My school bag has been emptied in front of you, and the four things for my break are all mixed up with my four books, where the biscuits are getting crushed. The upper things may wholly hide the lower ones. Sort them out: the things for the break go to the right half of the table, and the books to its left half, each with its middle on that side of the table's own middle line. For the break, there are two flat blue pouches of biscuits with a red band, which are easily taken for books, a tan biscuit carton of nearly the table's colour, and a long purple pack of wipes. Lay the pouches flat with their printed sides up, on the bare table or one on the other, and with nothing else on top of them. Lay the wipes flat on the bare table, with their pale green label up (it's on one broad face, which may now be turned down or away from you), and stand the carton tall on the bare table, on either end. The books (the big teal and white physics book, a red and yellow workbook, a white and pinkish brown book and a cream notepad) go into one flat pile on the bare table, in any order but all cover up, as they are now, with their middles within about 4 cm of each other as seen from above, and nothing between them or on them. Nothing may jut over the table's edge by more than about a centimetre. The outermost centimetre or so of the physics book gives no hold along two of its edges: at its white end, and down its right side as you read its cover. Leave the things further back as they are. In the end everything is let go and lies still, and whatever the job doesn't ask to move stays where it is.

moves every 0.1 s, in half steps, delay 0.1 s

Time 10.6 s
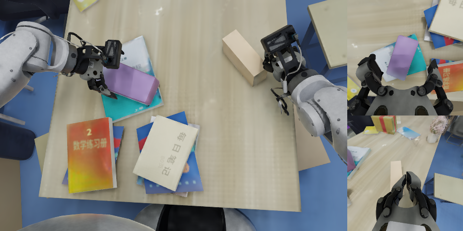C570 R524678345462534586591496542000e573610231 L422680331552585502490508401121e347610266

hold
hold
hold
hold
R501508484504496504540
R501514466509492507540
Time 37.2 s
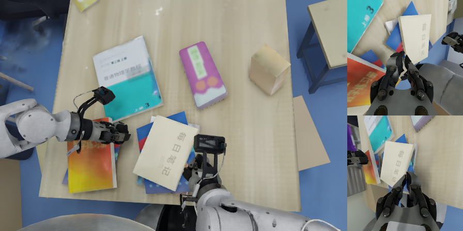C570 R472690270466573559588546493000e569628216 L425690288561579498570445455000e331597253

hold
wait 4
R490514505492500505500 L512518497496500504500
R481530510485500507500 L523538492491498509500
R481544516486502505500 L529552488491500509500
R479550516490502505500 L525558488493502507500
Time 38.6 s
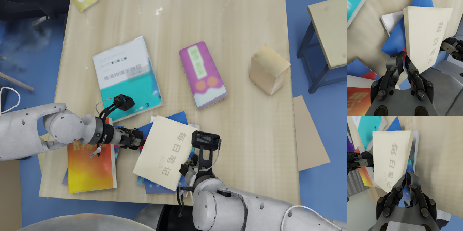C570 R466704272463577551586549488000e564633220 L432705286555583493575447460000e340605261

R473494510 L529492488e504514498
R476480506 L527476488
R478464504e499494518 L525462486500506494500
R478444504503498508500e506486520 L525444486499506492500
R480432506502498506500 L527434486499504492500
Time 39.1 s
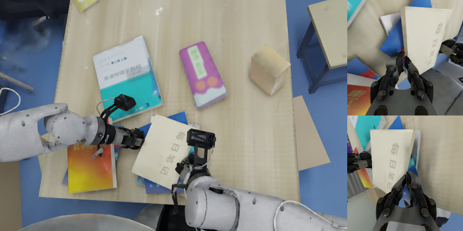C570 R465704273466580550587547486000e562635222 L432704286553585495577450460000e340606261

R480450506502498506500 L527452486499504492500
R480470506505498508500 L527472488499506492500
R480482504503498508500 L527482484497506492500
R480484504503498508500 L527484484498506494500
R480484504502498506500 L527484484498506494500
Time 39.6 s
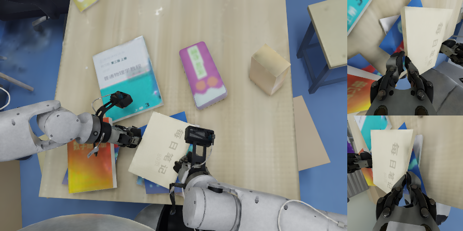C570 R465697273465579550587547486000e563633223 L432698286553585495577450460000e338603259

R480484504502498506500 L527484484497506492500
R480484504502498506500 L527484484497506492500
R480484502503498508500 L527484484497504492500
R480484502503498508500 L527484484497504492500
R466480527503496508500 L513480507498502494500
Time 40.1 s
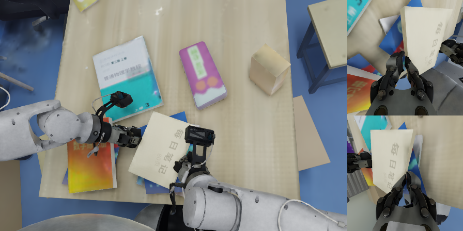C570 R465697273465580550587547486000e562633225 L432697286553585495577450461000e338603259

R454476550502494506500 L496478528500500494500
R439474583507488507500 L480478556502494494500
R428478600505484508500 L471482567500490494500
R421478617507482507500 L465484581500488494500
R414476623507480507500 L461484587500486494500
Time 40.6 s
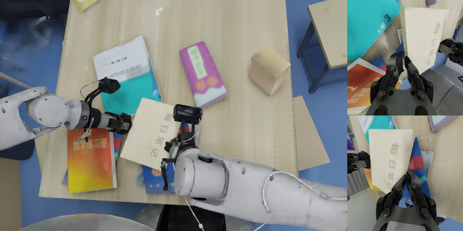C570 R457697289461580546588547492000e556632237 L423696300553585499580449467000e337601259

R414476623506478505500 L461484589502486494500
R412474624506478505500 L463484589502486496500e508514505
R414476621506478505500 L465486589502486496500e515518509
R413478617504480506500 L467488589502486494500
R411480616504480506500 L467490589500486494500
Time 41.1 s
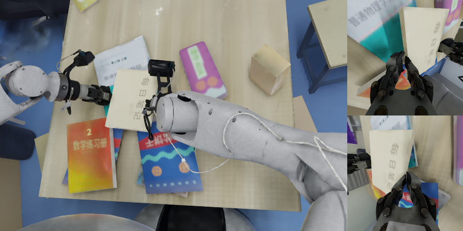C570 R441696319453579540587549507000e538625257 L406695324552585508584450479000e338602260

R409480614504478506500 L467488593502486494500
R425508586504482504500 L484514574502490494500
R437536559504488504500 L496542552502494496500
R453554520500492502500 L516556519
R463550495 L526554500498502494500
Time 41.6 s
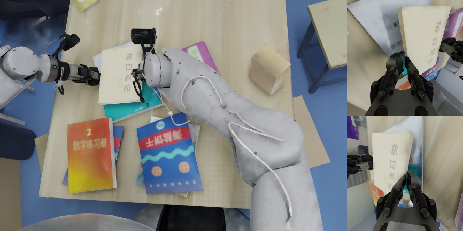C570 R430701343448577536585549519000e512621266 L395701342551585516586450489000e346607266

R467534485498496504500 L530538494500504494500e528536504
R467520485498496506500 L532522493500504494500e520528500
R467510487500496506500 L532510497500504494500
R469508487500496504500 L534510497500506494500
R481504488500496504500 L520504498500506494500
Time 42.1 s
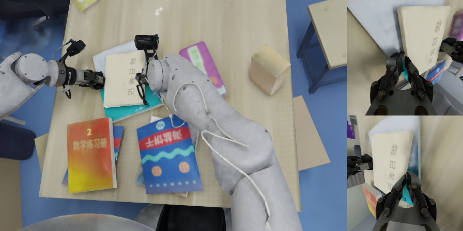C570 R429710343448578535586549518000e503624263 L394710342551585516586450490000e351614267

R493498489500494506500 L506500498500504494500
R501498490500496506500 L498496498
R516502495 L492498499
R512504497 L494500500
R508504499e505510494
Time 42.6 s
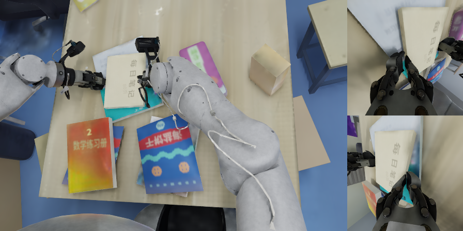C570 R430711341445576534584551520000e506625263 L393711342553583515585448489000e353615268

L506498500
L504498500
R502504498
R502504500
hold
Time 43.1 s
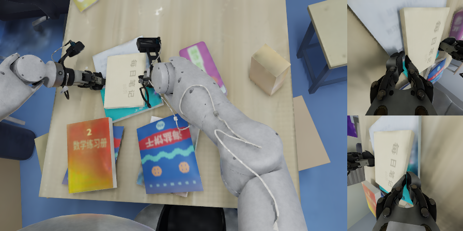C570 R430711341445576535584551520000e506626263 L393711342553583514585448489000e353615268

hold
hold
hold
hold
hold
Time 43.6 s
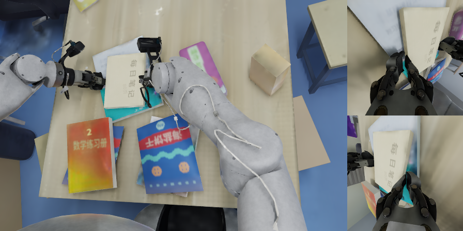C570 R430711341445576535584551520000e507626263 L393711342553583514584448489000e352614267

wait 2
R502476500 L498478500
R504452498 L496454500
R496438472 L480442478
R489440443 L466442451502498500500
R472458404500500500500 L449464414500494500500
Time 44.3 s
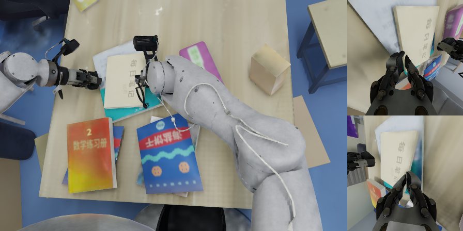C570 R429703337446577535584550519000e515625263 L391702338554583514584447489000e344609263

R464474385 L441482390500494500500
R455484367498500502500e535548459 L436494375498494500500
R455486363498502502500e520556454 L434494375498494500500e438454399
R455486365 L436494377498494500500e450448404
R455486367498500500500 L436492379498492500500
